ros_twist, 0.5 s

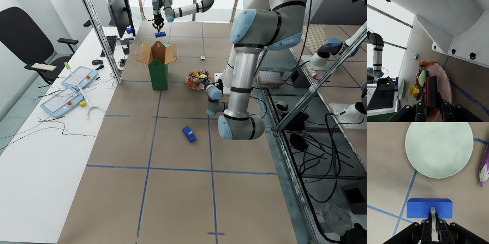R 696 -680 120, 1 -5 -100, 94 34 0, 10. L 227 91 88, 13 -89 -44, -31 39 -87, 30. Camera 388 1115 996, 1 -56 -83, -100 -3 1

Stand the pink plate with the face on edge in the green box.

right_twist: {linear: {x: 0.000, y: 0.000, z: 0.000}, angular: {x: 0.00, y: 0.00, z: 0.00}}
right_gripper: {position: 0.000}
left_twist: {linear: {x: 0.025, y: -0.030, z: 0.060}, angular: {x: 0.00, y: 0.00, z: 0.00}}
left_gripper: {position: 0.021}
